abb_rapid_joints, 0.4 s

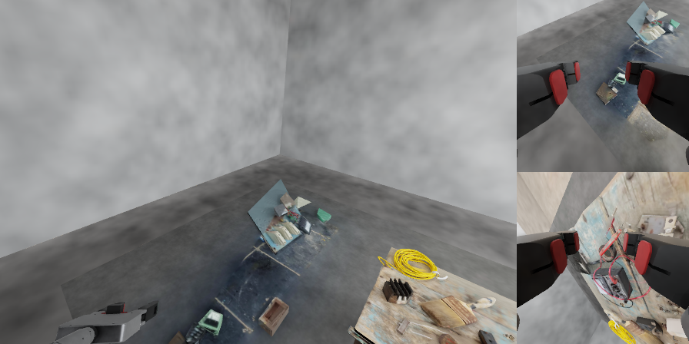R joints 107 -53 137 69 8 -71 -70, 320 -1070 59, 33 -50 -80, -19 80 -57, 106. L joints -82 -95 102 -102 20 50 -19, 702 437 -8, 74 4 -67, 2 -100 -3, 106. Torso joints 542. Base. Camera 121 1 824, 92 -2 -40, 0 -100 3
T_ROB_R: MoveAbsJ [107.3,-53.2,136.6,68.7,8.3,-70.6,-70.5], vmax, fine, tool0;
T_ROB_R: g_MoveTo 106.0;
T_ROB_L: MoveAbsJ [-82.3,-94.6,102.5,-102.0,20.3,49.6,-19.4], vmax, fine, tool0;
T_ROB_L: g_MoveTo 106.0;
Set_torso [542.5];
Set_base [0.0,0.0,0.0];

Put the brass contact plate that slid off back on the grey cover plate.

T_ROB_R: MoveAbsJ [106.7,-54.0,136.7,70.5,8.1,-71.7,-69.9], vmax, fine, tool0;
T_ROB_R: g_MoveTo 105.6;
